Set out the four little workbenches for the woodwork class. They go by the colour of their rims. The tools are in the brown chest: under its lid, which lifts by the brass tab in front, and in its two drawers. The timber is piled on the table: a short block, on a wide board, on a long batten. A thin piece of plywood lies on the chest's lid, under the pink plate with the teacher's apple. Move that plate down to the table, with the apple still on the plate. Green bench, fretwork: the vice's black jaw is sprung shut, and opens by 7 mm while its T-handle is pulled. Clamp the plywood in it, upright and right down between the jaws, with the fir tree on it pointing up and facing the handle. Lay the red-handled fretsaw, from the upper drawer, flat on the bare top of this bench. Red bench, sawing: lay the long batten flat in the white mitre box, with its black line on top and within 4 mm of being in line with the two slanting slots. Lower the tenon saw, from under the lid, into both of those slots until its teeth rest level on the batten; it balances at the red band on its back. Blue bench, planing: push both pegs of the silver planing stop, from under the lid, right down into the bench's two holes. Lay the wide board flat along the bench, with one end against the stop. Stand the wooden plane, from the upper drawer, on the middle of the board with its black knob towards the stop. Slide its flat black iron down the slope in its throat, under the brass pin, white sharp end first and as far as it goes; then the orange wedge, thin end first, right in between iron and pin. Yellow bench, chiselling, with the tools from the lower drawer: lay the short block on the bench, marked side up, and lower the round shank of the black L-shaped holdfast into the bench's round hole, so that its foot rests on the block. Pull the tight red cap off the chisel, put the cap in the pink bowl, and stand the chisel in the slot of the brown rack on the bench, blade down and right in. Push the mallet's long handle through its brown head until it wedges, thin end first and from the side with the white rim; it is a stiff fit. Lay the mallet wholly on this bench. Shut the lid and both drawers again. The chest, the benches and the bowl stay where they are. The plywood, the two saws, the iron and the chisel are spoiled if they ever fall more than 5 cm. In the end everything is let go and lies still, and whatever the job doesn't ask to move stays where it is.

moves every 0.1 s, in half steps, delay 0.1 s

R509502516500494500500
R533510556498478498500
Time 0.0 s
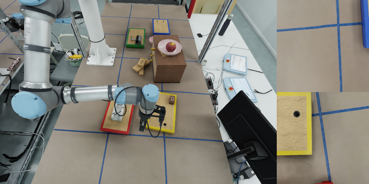C555 R503705335491600495480494402088 L527697740495599510488510401088

R563524625498452496500
R591540713498422492500
R580536692498432492500
R582548766501412490500
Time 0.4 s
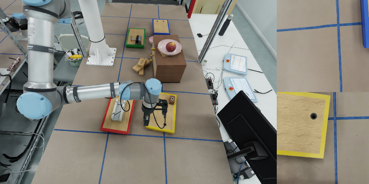C555 R509707347493600493496493400088 L527697740495599510488510401088

R557538707504434492500
R547548786509414489500
R530538727510434491500
R510546808515416487500
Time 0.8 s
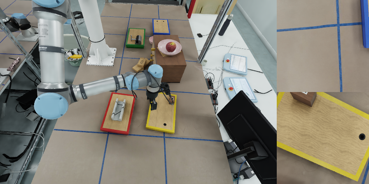C555 R518713375499600493528494404088 L527697740495599510488510401088

R501536742513434489500
R473540814521420487500
R471528744518438491500
R442526797526428491500
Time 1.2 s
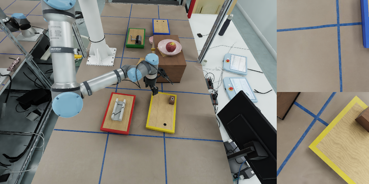C555 R518718408505600500556497417088 L527697740495599510488510401088

R448518727520446493500
R424512758526440493500
R438508692520456493500
R424502698522454493500
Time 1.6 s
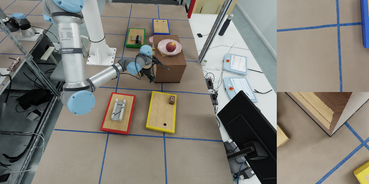C555 R512721438507599510575502434088 L527697740495599510488510401088

R433500664520462495500
R448498621514472495500
R466498578510482497500
R480498543506490498500
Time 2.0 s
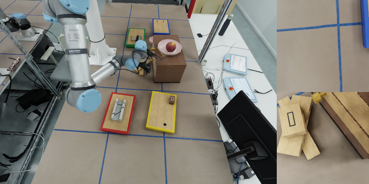C555 R504721458507598519585505447088 L527697740495599510488510401088

R491498522
R495498512
R498498508
R498498504
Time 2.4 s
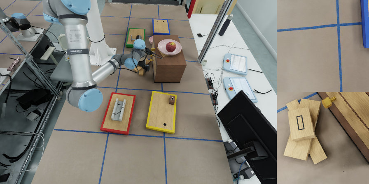C555 R503721462507598521586505449088 L527697740495599510488510401088

hold
hold
hold
R506512540500492498500
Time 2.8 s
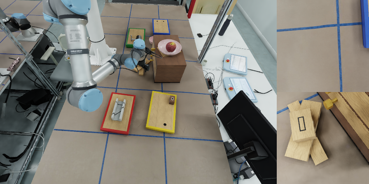C555 R502721462507597522586505450088 L527697740495599510488510401088

R509536636502476494500
R504554732503460488500
R501550712501464490500
R493544713503466490500
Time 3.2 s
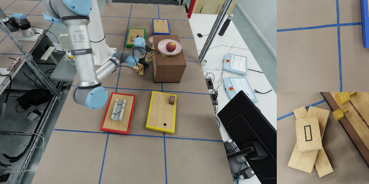C555 R503724475508597523590503457088 L527697740495599510488510401088

R492528647502476494500
R493518593502486496500
R495510550500492498500
R497506524
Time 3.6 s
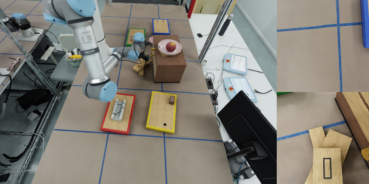C555 R503728495508596525595500468088 L527697740495599510488510401088

R499504510
R500504504
hold
hold
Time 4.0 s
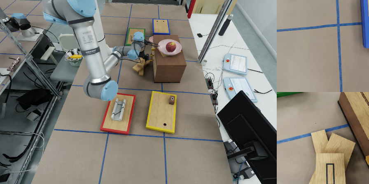C555 R502728498508596525595500469088 L527697740495599510488510401088

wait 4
R502504504
R507510510
R509516516
R509520522
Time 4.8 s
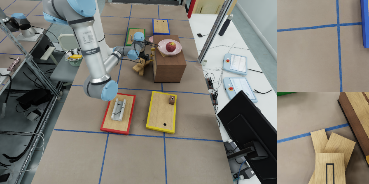C555 R503729498508597524595500469088 L527697740495599510488510401088

R509522522
R507522520
R505522516
R503522514
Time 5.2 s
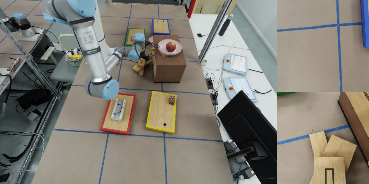C555 R504731500508597524595500469088 L527697740495599510488510401088

R503522510
R502518508
R500516508
R500514508
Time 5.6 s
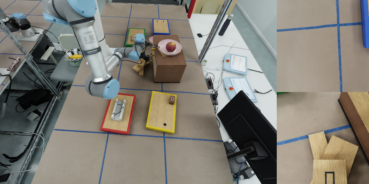C555 R504734501508597524595500469088 L527697740495599510488510401088

R500514508
R500512506
R500512506
R500510506
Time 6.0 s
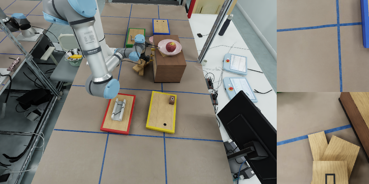C555 R504736501508597524595500469088 L527697740495599510488510401088

R500510506
R500510506
R500508504
R500506504
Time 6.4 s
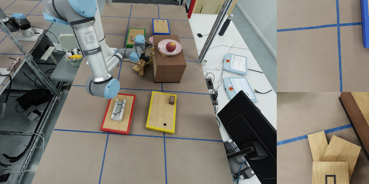C555 R504737502508597524595500469088 L527697740495599510488510401088

R500506504
R500506504
R500506504
R500506504
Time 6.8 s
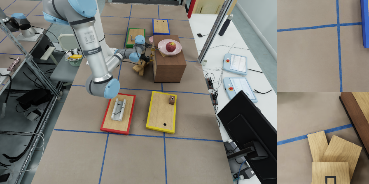C555 R504738502508597525595500469088 L527697740495599510488510401088

R500506504
R500506504
R500506504
R500506504
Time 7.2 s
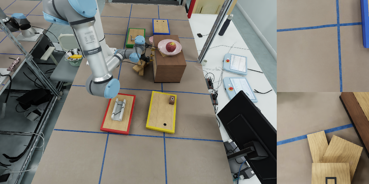C555 R504739502508597525595500469088 L527697740495599510488510401088

R500504504
R500502502
hold
hold
